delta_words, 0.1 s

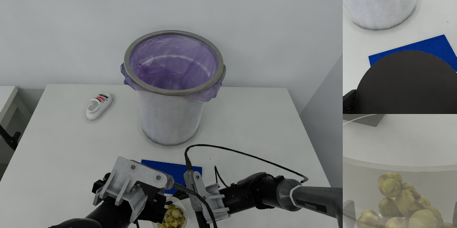R 15 603 163, -87 47 -17, -24 -9 97, 80. L -55 488 197, 26 69 67, 92 3 -38, 82. Camera 690, 1 77 63, 100 -2 0

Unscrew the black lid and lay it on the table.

R right 0 close 41 L left 30 down 12 away 30 tipnear 1 ccw 7 tipleft 1 close 40
